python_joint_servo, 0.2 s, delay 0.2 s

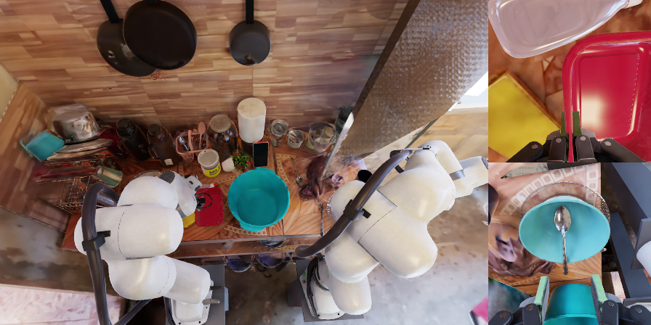R joints -93 -17 33 -140 25 104 29, 253 -549 233, 8 41 -91, -99 16 -1, 50. L joints -18 -4 16 -167 -26 163 23, 331 262 45, 0 -15 -99, 3 -99 15, 8. Camera -91 28 1210, 49 0 -87, -5 -100 -2
right.servo_j([-1.614, -0.294, 0.582, -2.439, 0.442, 1.816, 0.502])
right.gripper.move(0.050)
left.servo_j([-0.316, -0.062, 0.277, -2.917, -0.452, 2.837, 0.398])
left.gripper.move(0.008)

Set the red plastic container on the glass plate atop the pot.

right.servo_j([-1.610, -0.278, 0.578, -2.430, 0.439, 1.815, 0.505])
left.gripper.move(0.000)
